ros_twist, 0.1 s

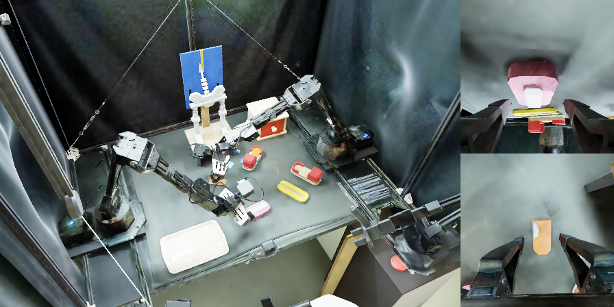R 49 60 46, 14 28 -95, 88 -47 0, 55. L -151 3 36, 12 -69 -71, 99 16 0, 61. Camera -826 349 1153, 63 -26 -73, -38 -92 0

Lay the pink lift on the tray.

right_twist: {linear: {x: -0.001, y: -0.003, z: -0.027}, angular: {x: 0.00, y: 0.00, z: 0.00}}
right_gripper: {position: 0.056}
left_twist: {linear: {x: 0.000, y: 0.000, z: 0.000}, angular: {x: 0.00, y: 0.00, z: 0.00}}
left_gripper: {position: 0.061}
